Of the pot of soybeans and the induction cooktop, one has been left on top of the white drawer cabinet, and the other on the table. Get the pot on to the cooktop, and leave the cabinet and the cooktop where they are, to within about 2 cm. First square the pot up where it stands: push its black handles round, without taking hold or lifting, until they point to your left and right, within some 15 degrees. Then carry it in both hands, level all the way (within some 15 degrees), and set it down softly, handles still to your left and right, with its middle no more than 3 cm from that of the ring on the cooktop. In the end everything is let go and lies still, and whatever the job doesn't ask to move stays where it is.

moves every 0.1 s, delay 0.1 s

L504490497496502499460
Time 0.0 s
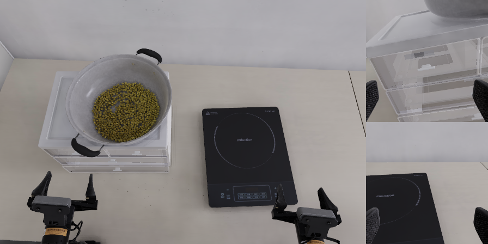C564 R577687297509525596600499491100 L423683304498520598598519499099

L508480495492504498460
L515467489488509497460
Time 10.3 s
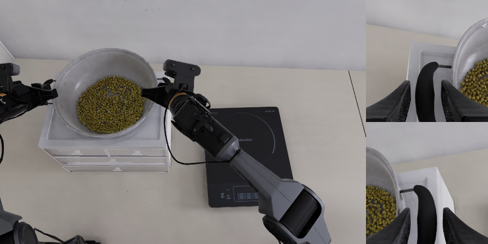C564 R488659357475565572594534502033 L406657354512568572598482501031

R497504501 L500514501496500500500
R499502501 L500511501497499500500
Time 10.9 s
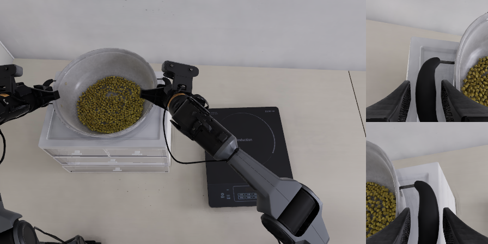C564 R487660357474567570594534502033 L406660354512570571598482502031

R500499502 L499505501
L499503501
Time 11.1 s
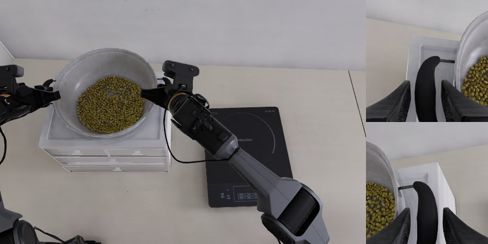C564 R488660357474567570594534502033 L406660354512570570598482502031

hold
hold
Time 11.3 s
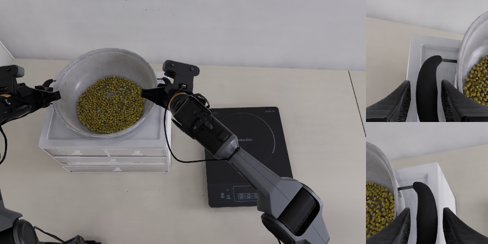C564 R488660357474567570594535502033 L406661354511571570598482503031

hold
hold
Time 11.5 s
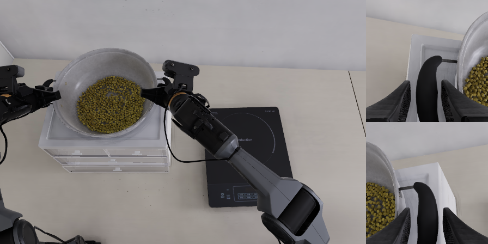C564 R487660357474567570594535502033 L406661354511571570598482503031

R500500500500500500468 L500500500500501500468
R500500500500500500468 L500500500500501500468
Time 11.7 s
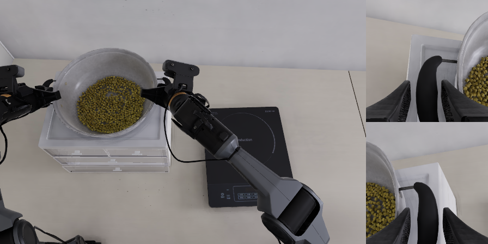C564 R487660357474567570594535502027 L406661354511571570598481503026

R501500500500500500481 L500501500500501500480
R500500500501499498481 L500500500500500500480
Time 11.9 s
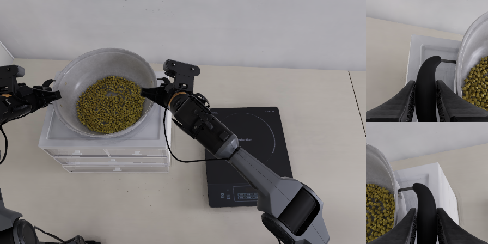C564 R487660357473567570593536501020 L406661354511571570598481503021

R500500500501499498481 L500500500500501500480
R501494500 L500496500
R501489499 L500491500
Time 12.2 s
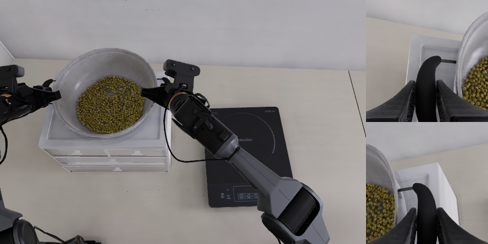C564 R487660357473567570593536501020 L406661354511571570598481503021

R501482499 L501484500
R502476499 L501476499
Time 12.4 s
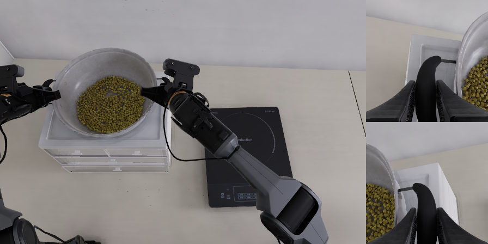C564 R487660357474568569593536500020 L406661354512571569598480503021

R502478499 L501477499
R501482499 L501479499
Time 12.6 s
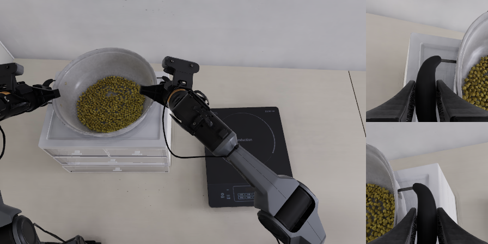C564 R488658357475569568594535500020 L406660354513573567598479503021

R501486500 L501483500503500502490
R500488500 L500484501503500502490
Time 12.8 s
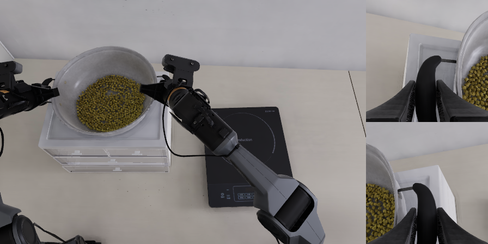C564 R488657357475569568594534500020 L407659354513573567598479503021

R500489500 L500484501504500502490
R500489500 L499484501504500502490
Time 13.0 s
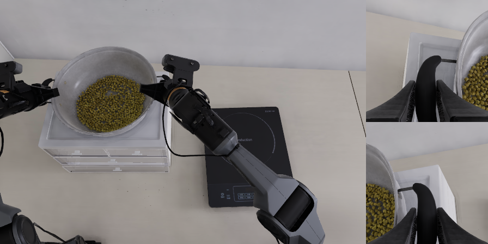C564 R488657357475569568594534500020 L406659354513573567598479503021

R501490500 L499486501504500502490
R501491500 L500487501503500502490
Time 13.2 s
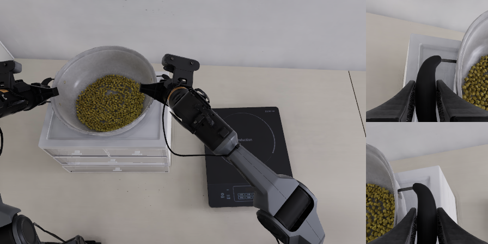C564 R488656357475568568594535500020 L406659354513573567598479503021

R501493500 L500490501503500501490
R500495499 L500493500
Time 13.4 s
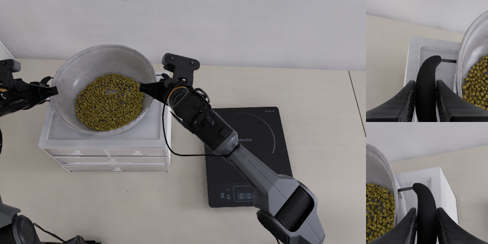C564 R487655357474568569594535501020 L406657354513573568598480503021

R501497500 L500496500
L500498501
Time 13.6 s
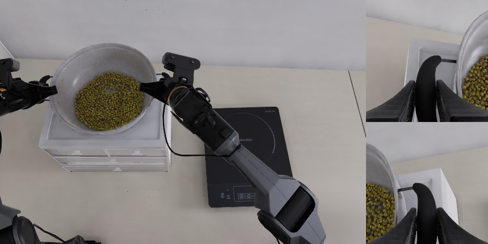C564 R488655357474567569594535501020 L406656354513572568598480503021

hold
hold
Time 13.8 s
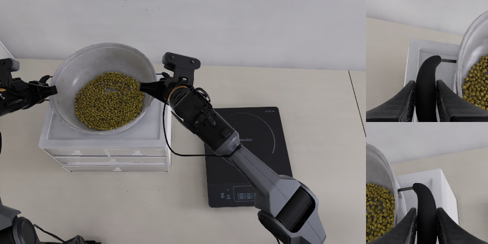C564 R488654357474567569594535501020 L406656354513572568598480503021

hold
hold
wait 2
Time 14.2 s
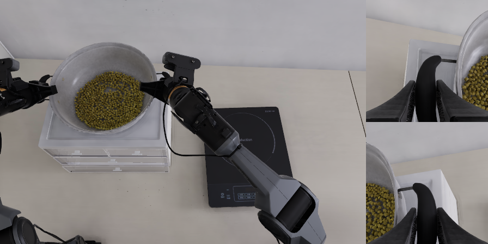C564 R488654357474567570594535501020 L407656354513571569598480503021

hold
R510499499 L511498501
R521497499 L522496501
R534495498 L533494501500501500490
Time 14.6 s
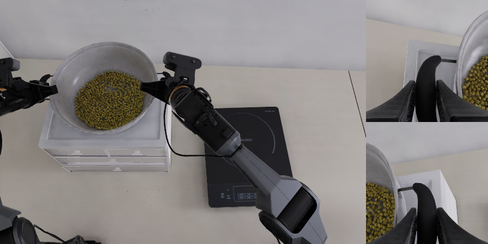C564 R489653357474567570594535501020 L408655354513571569598480502021

R540495498499500499490 L539494500
R532498498 L531497498
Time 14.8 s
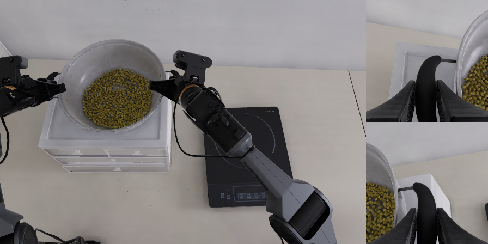C564 R495651357475566571594535501020 L414653354514570570598480501021

R532499497 L531497498
R535499497498500500490 L534496498498500501490
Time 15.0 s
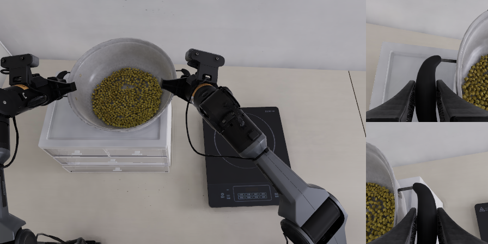C564 R502650356475566571594535501020 L420652354514570570598479501021

R539498497 L538495499
R527499498 L526495499
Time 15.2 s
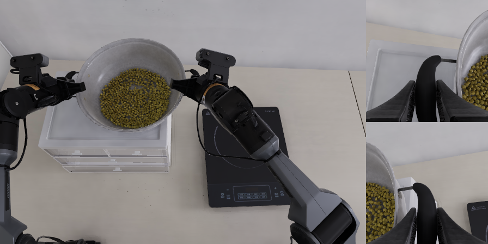C564 R508649355476567570594534500020 L427651354515571569598479500021

R528499499 L526495499
R532499499499500500490 L530495499500500502490
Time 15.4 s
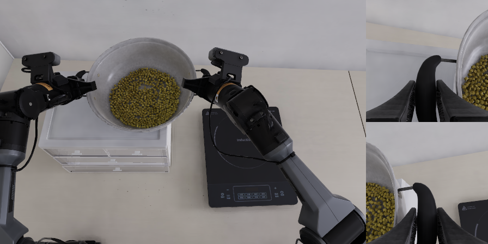C564 R514648355476567570594534500020 L433650354516571568598479500021

R538499498 L537495499
R529500498 L527495499
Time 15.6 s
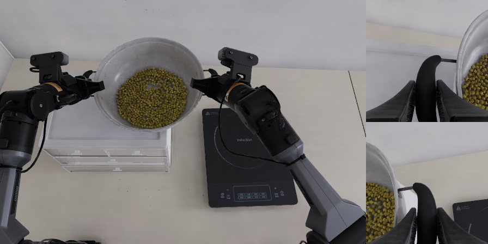C564 R520647354476567570594534500020 L438650353516572568598479500021

R529503499 L528497500
R533505500499500501490 L531500501
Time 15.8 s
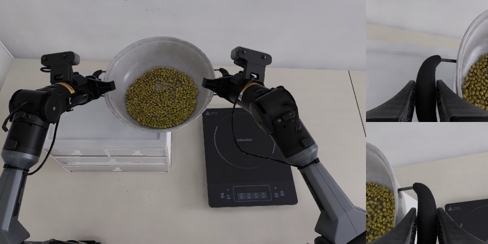C564 R525645354476567571594534500020 L444649353516571568598478500021

R539507500 L538501501499500502490
R529507499 L528502501
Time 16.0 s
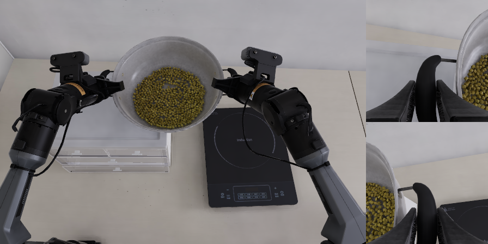C564 R531645353476566571594534500020 L450648352516571569598478500021

R529508500 L528504501
R533510500498501501490 L531504501
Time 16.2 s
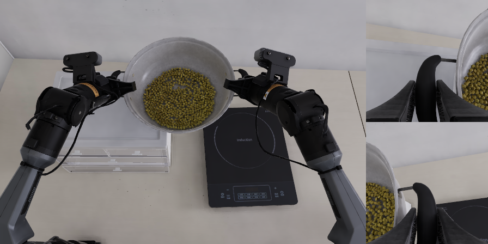C564 R537645353477567571594534499020 L456649352517571568598478499021

R539511500 L537505501
R529510500 L528505501
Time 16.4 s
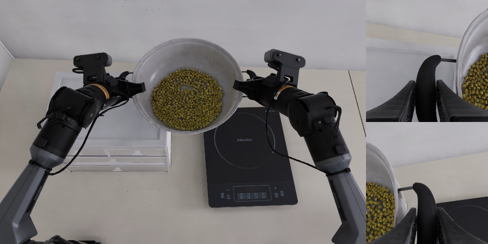C564 R543646352477567571594534499020 L462649352517572568598478499021

R529512501 L527507501500499503490
R532514502 L530509501500499503490
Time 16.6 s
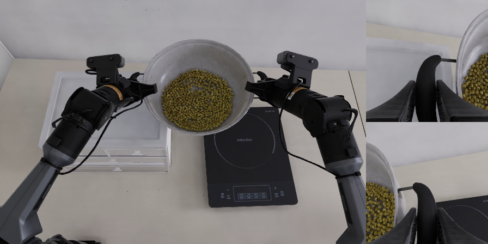C564 R549647352477567571594533499020 L468650351517571568598478499021

R538516501 L536510501500499503490
R529513501 L527508502500499503490
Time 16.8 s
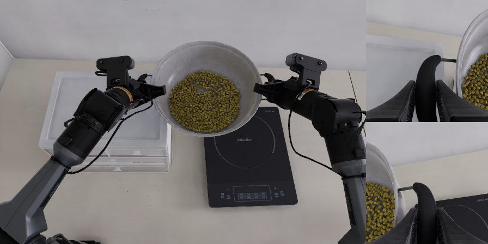C564 R555648352477567571594533499020 L474651351517572567598478499021

R529514501499500501490 L527509501500498503490
R532516501 L529511500501498503490
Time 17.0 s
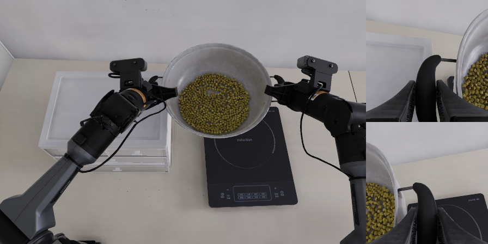C564 R561650351477567571594533498020 L479653351517572567598478498021

R537518501 L535513500501498503490
R528516501 L526511500501498503490
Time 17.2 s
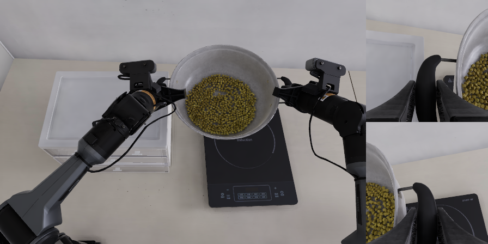C564 R566652351477567571594533498020 L485655351517572567598478498021

R528518502 L526513500501498503490
R531521502 L527516500501497504490
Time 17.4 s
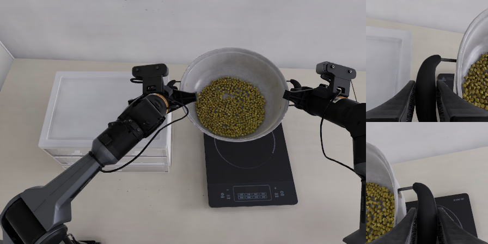C564 R572653351478567571594533498020 L491657350517572567598478498021

R535525503498499501490 L532519500501497504490
R526522503 L524516500500497504490
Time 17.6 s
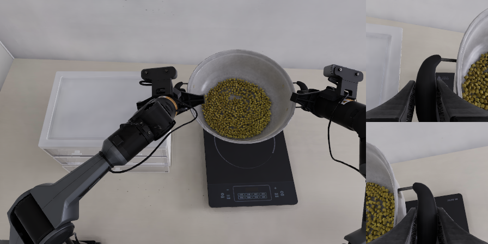C564 R578656350478567571595533499020 L496659350517572567598478498021

R524524503498498502490 L522519499501497504490
R526527503499499503490 L522521498501497504490
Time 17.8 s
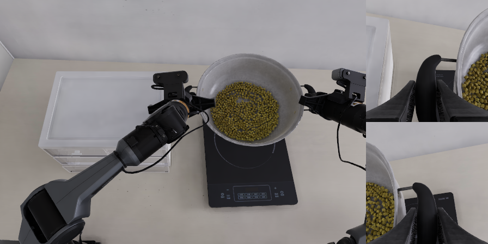C564 R583659350478568570595532499020 L502662349517573567598478499021

R529531503499498503490 L527524498502496504490
R522525502499498503490 L520519500502497504490
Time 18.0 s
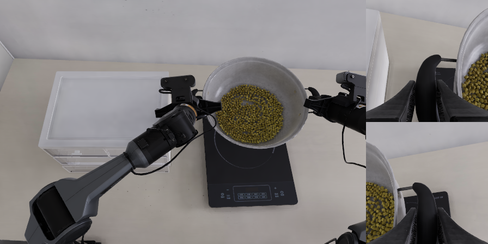C564 R588663350478568570595532499020 L506666348516573566598478500021

R518528503499498503490 L516523499502496504490
R517532503499498503490 L514527498502496504490
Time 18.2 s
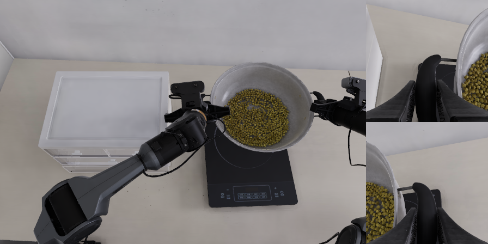C564 R592667350477568569595532500020 L511670347515573566598478501021

R518538503499497503490 L516533498502496504490
R513530503499498503490 L511527499503496503490
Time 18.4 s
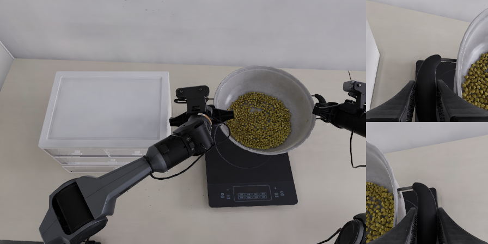C564 R595671350476568569595532501020 L514674346514574566598479502021

R506533503500498502490 L504531498503496503490
R500537503500497503490 L498535497503495504490
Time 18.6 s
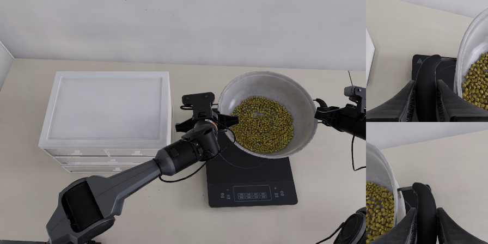C564 R598677350475569568595532502020 L517680345513574566598479504021

R499540503500497503490 L495536497503495504490
R494543503499497503490 L491539497503495504490
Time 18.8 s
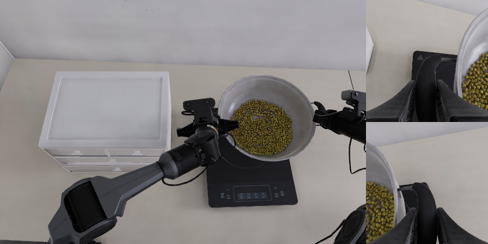C564 R599682350474568568595532504020 L517685344512574567598479506021

R490541502499497503490 L487538497503496504490
R489533502500498503490 L486531499503496504490
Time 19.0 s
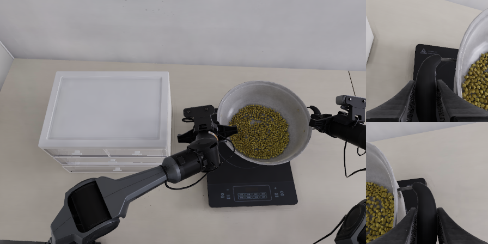C564 R598689350473569567595532506020 L517691343511574567597479507021

R490529502500499503490 L485526501503497504490
R491525502500500503490 L486521503503498504490
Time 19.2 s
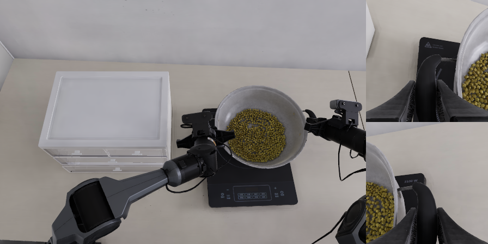C564 R597694350472569567595532507020 L516697342510574567597479509021

R492523502 L487519503503498504490
R494517501499500503490 L489514503503498504490
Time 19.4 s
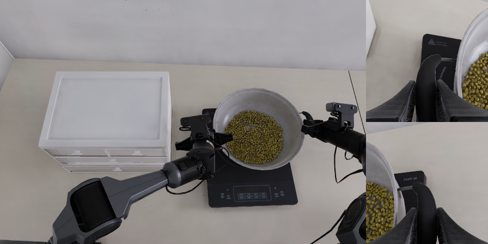C564 R596697351472568567595532508020 L515700341510574567597479509021

R495515501499500503490 L490511504503498504490
R495514501499501503490 L490510504503498504490
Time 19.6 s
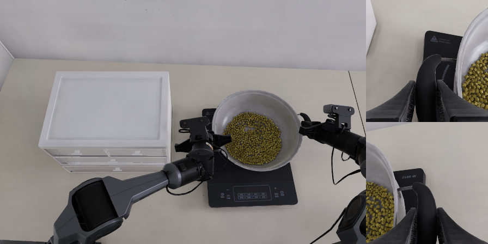C564 R596699351472569567595531508020 L515702341510574567597478509021

R495515500499501503490 L490510504503498505490
R495515500499501503490 L490510504503498505490
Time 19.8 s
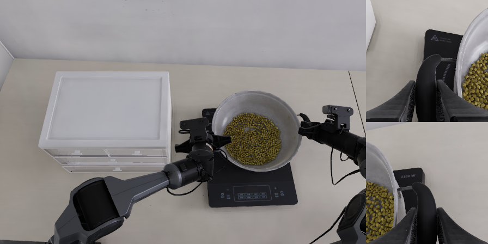C564 R596701351472568567595531508020 L515704341510574567597478509021

R495512500499501503490 L489507504503498505490
R495511500499501503490 L489507504503498504490
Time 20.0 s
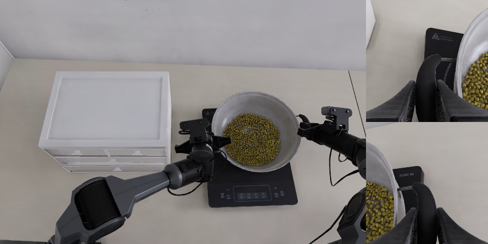C564 R596702351472568567595531508020 L515705341510574567597479509021

R495512500499500503490 L489508504503498504490
R495512500499500503490 L490508504503498504490
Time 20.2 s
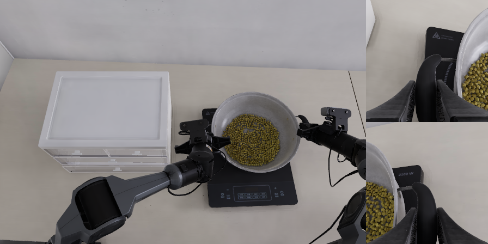C564 R596703351472568567595531508020 L515706341510574567597479509021

R496510500499501504490 L490505504503498505490
R496509500499501504490 L490504503503498505490
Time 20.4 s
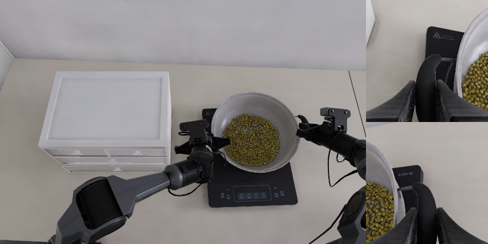C564 R596703351472568568595531508020 L515706342510573567597478509021

R496509499498501503490 L490504503502498504490
R496509498498501503490 L490505502502498504490
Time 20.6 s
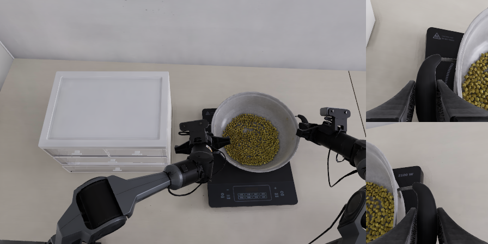C564 R596703351472568568595531508020 L515706342510573568597478509021

R496509498498501503490 L490505502502498505490
R496509498498501503490 L491504502502498504490
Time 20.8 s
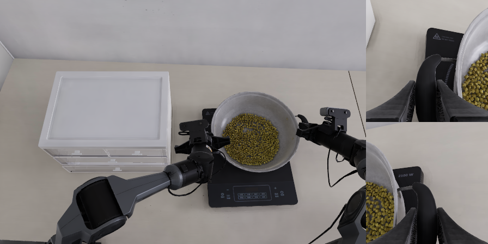C564 R596703351472567568595531508020 L515706342510573568597479509021

R496508498497500503490 L493505501501499503490
R497506498498500502490 L493505500
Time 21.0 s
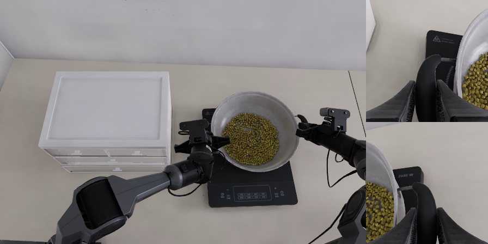C564 R595704352471567568594532508020 L514706343510571569597479508021

R497505498 L494505499
R498504498 L495505498
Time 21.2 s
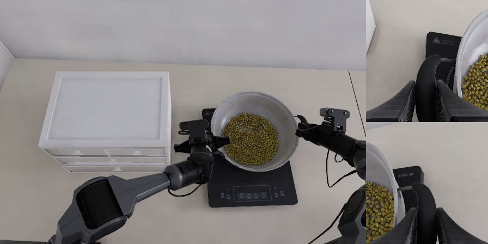C564 R595704352471567568594533507020 L514706343509571570598479508021

R498504498 L495505498
R498504498 L495505499
